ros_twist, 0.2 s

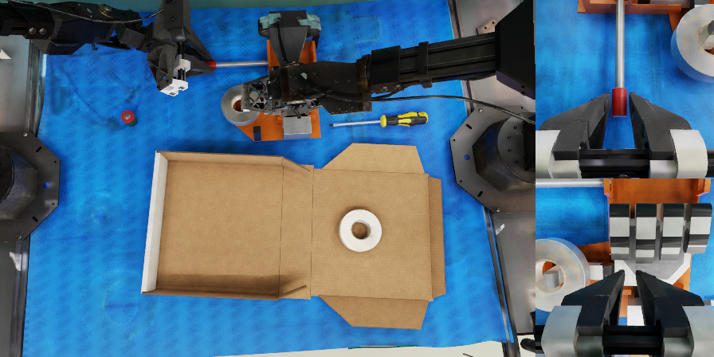R 126 -55 52, 31 1 -95, 0 -100 -1, 9. L 217 87 30, 0 -71 -70, -100 -1 1, 13. Camera -170 -7 771, 20 -1 -98, -6 -100 0

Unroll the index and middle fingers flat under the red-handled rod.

right_twist: {linear: {x: 0.000, y: 0.003, z: 0.001}, angular: {x: 0.00, y: 0.00, z: 0.00}}
right_gripper: {position: 0.010}
left_twist: {linear: {x: 0.000, y: 0.000, z: 0.000}, angular: {x: 0.00, y: 0.00, z: 0.00}}
left_gripper: {position: 0.000}
